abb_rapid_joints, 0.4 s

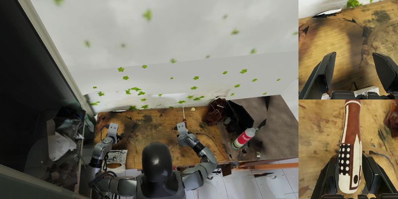R joints -44 -47 28 -6 90 59 -67, 320 -222 44, 56 -34 -75, -3 -92 40, 30. L joints -33 69 5 -17 -83 69 12, 326 207 136, 69 -25 -68, -34 -94 0, 57. Camera -133 46 1145, 56 -4 -83, -9 -100 -1
T_ROB_R: MoveAbsJ [-44.5,-47.4,27.6,-6.0,90.2,59.3,-66.8], vmax, fine, tool0;
T_ROB_R: g_MoveTo 29.9;
T_ROB_L: MoveAbsJ [-32.6,69.0,5.5,-16.9,-83.0,69.2,11.8], vmax, fine, tool0;
T_ROB_L: g_MoveTo 57.2;

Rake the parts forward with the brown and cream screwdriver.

T_ROB_R: MoveAbsJ [-43.4,-53.9,28.0,-5.4,84.4,60.4,-57.9], vmax, fine, tool0;
T_ROB_R: g_MoveTo 0.0;
T_ROB_L: g_MoveTo 57.1;
